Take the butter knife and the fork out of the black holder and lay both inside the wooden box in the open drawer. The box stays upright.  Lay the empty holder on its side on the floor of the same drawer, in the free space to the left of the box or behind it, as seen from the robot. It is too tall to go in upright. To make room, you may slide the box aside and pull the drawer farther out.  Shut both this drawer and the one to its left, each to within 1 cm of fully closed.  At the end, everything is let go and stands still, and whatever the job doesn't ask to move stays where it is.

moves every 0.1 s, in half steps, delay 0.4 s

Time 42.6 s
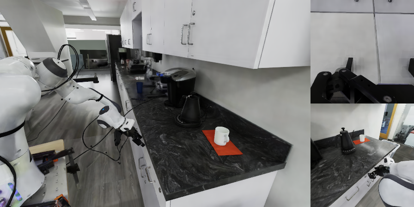C521 R481657466562576518473499596087e368540429

R419472453498504505500
R429476455497504508500
R440484460497504508500
R455492462498506510500
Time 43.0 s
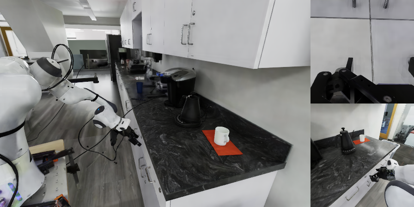C521 R475656466563575519472500596087e362539428

R464498464498506510500
R469502464497506508500
R468504467497506508500
R468506471497504508500
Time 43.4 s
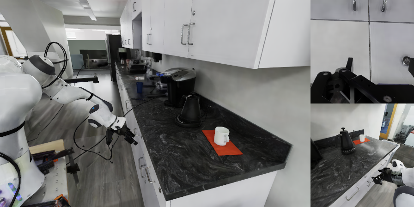C521 R470653465564575519471500596087e357537426

R472504478499502507500
R482500486
R491500495
R499500498
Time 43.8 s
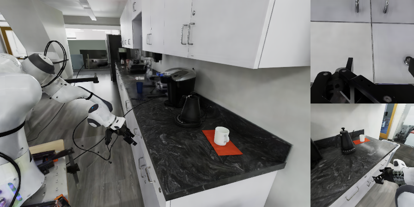C521 R468653462563576518473500596087e356535426

R503502501
R505502502
R505502502
R506502504
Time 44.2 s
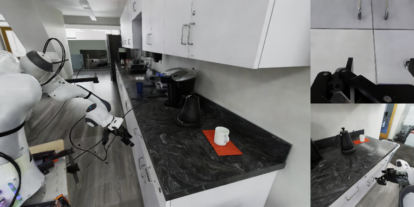C521 R465653460561578517474500596087e355532426

R506502504
R505502502
R505502502
R505502502
R505502502
R505502502
R505502502
R506500504
R506500504
R504500503
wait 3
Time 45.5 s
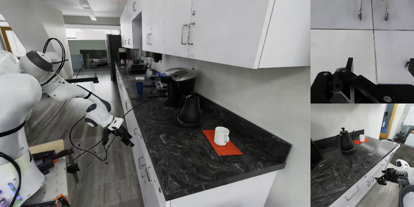C521 R465653460561578517473500596087e355532426

hold
hold
hold
hold
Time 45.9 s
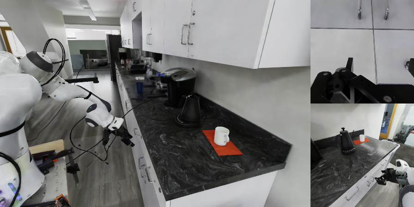C521 R466653460561577517473500596087e355533426

done
